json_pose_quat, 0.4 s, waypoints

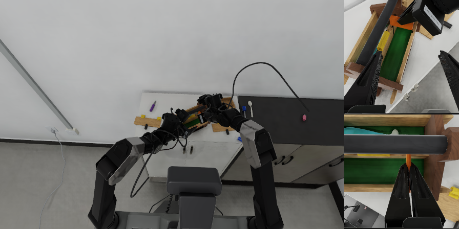R 483 -87 97, 56 32 -76, 49 -87 0, 4. L 398 -17 148, 65 -62 -44, -68 -73 1, 69. Camera -84 50 927, 56 2 -83, 3 -100 0
{"right": {"position": [0.483, -0.087, 0.097], "rotation": [0.088, -0.908, -0.240, -0.332], "gripper": 0.004}, "left": {"position": [0.398, -0.017, 0.148], "rotation": [0.197, 0.790, -0.309, 0.491], "gripper": 0.069}}

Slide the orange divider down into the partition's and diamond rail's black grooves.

{"right": {"position": [0.482, -0.088, 0.088], "rotation": [0.087, -0.908, -0.240, -0.332], "gripper": 0.000}, "left": {"gripper": 0.070}}
